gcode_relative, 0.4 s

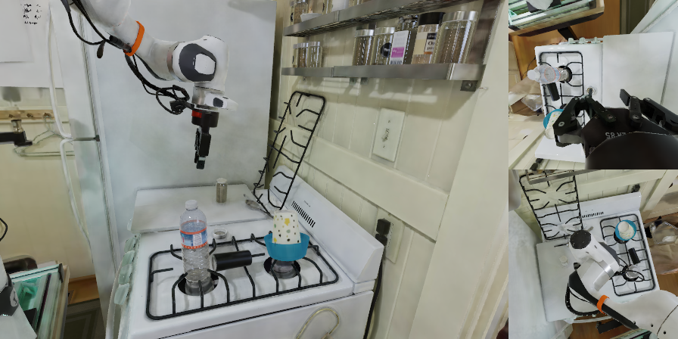R 473 220 239, -17 -5 -98, 19 98 -8, 66. Camera 247 -543 505, 45 83 -33, 89 -46 5

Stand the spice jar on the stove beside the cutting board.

G91 G1 X27.6 Y29.3 Z-21.8 A0.7 B-2.2 C-0.3 S66.4
